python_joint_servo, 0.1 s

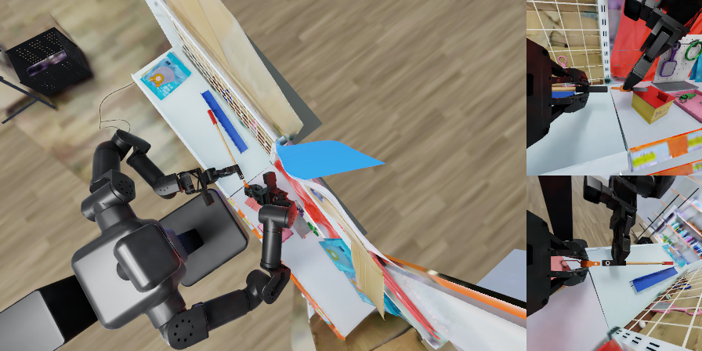R joints -58 -21 61 -86 -28 67 66, 392 46 87, -35 60 -72, 86 -10 -50, 17. L joints -11 59 -71 -143 -53 67 -16, 396 155 85, 84 -19 -50, -50 6 -86, 16. Camera 418 -52 1194, 6 10 -99, 84 -55 0
right.servo_j([-1.008, -0.362, 1.058, -1.509, -0.481, 1.171, 1.147])
right.gripper.move(0.017)
left.servo_j([-0.200, 1.037, -1.244, -2.490, -0.930, 1.164, -0.274])
left.gripper.move(0.016)

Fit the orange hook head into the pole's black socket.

right.servo_j([-1.015, -0.348, 1.065, -1.500, -0.479, 1.174, 1.148])
right.gripper.move(0.000)
left.gripper.move(0.000)
